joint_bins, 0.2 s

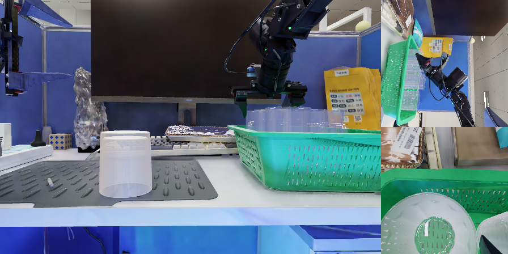R joints 14 122 104 -27 12 13, 569 -181 129, 70 -3 -72, -3 -100 1, 86. L joints 9 81 40 40 56 -88, 390 218 234, 67 -74 -1, 2 0 100, 88. Camera -29 -2 119, 100 0 -4, 0 -100 1

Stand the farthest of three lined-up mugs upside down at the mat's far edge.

127 130 129 130 128 128 255 128 128 128 128 128 128 255
